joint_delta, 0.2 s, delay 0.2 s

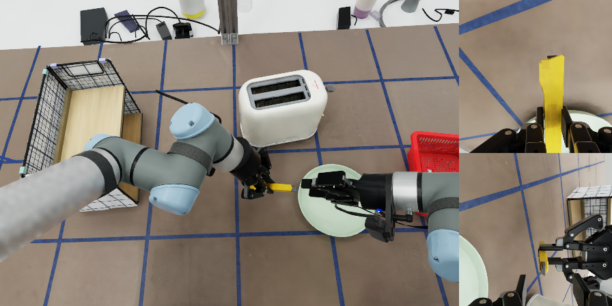R joints 62 -99 146 -120 -33 -202, 389 -173 135, 25 83 -50, 14 48 87, 50. L joints -114 -110 -113 -45 58 -95, 414 -85 85, -16 -48 -87, 95 -31 0, 20. Camera 173 -23 799, 43 4 -90, -2 -100 -6

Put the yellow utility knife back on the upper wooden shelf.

R483479495553495470499 L500500500500500500480
